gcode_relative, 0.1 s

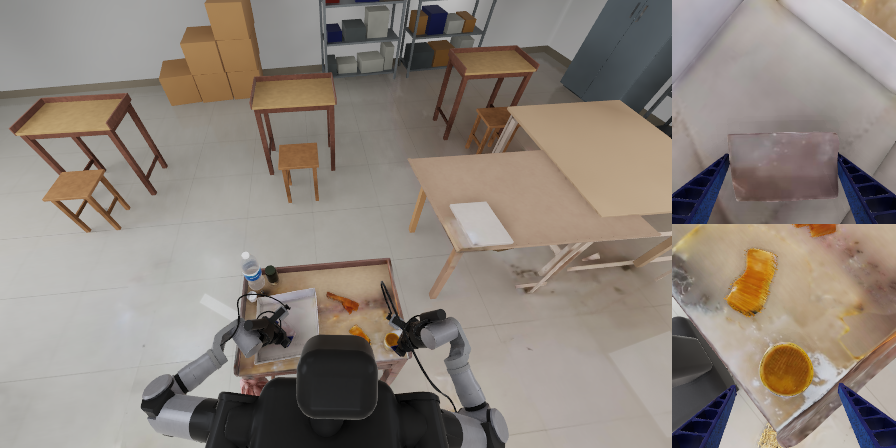R 319 -256 103, 25 40 -88, 85 -53 0, 87. L 360 206 59, 40 -35 -85, -66 -76 0, 90. Camera -55 -30 1303, 62 2 -78, 1 -100 -1

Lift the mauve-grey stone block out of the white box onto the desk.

T1 G91 G1 X0.0 Y0.0 Z0.0 A0.0 B0.0 C0.0 S86.3
T2 G91 G1 X1.5 Y-0.9 Z11.9 A-0.1 B-0.2 C1.2 S49.5
